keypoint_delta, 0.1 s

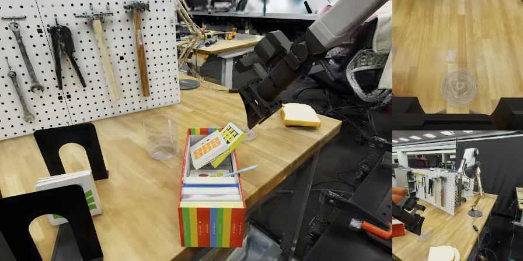R 160 323 621, -41 78 47, 75 -1 67, 40. Camera 383, -1 48 88, 100 3 0

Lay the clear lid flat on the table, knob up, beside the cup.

R499488503495493507496494506
